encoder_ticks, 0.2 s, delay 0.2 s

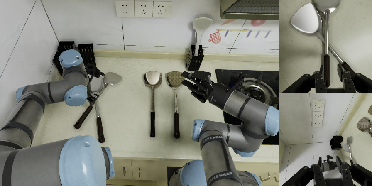R joints -98 -63 -153 14 147 71, 309 -204 353, 63 75 -21, -13 -16 -98, 42. L joints -75 -74 -138 -57 90 40, 344 205 99, 1 0 -100, -42 -91 -1, 39. Camera -157 -55 994, 53 2 -85, 4 -100 0
930,1331,307,2206,3716,2853,42,1198,1201,478,1399,3072,2500,39

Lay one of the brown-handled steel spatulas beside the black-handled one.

930,1331,307,2206,3716,2853,42,1223,1207,476,1390,3071,2534,39
